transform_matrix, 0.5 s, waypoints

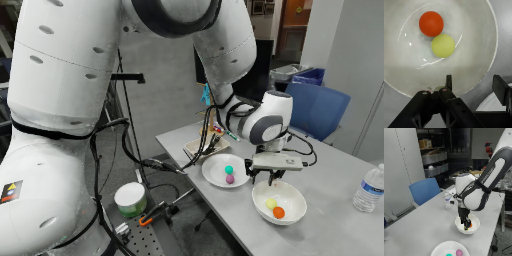R 556 -16 102, -2 1 -100, -75 66 2, 56. Camera 92 -327 641, 44 75 -50, 85 -53 -6
matrix: -0.663 -0.749 -0.018 0.556 -0.749 0.663 0.008 -0.016 0.006 0.019 -1.000 0.102; gripper: 0.056

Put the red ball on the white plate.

matrix: -0.531 -0.848 -0.001 0.552 -0.848 0.531 0.001 -0.107 0.000 0.001 -1.000 0.097
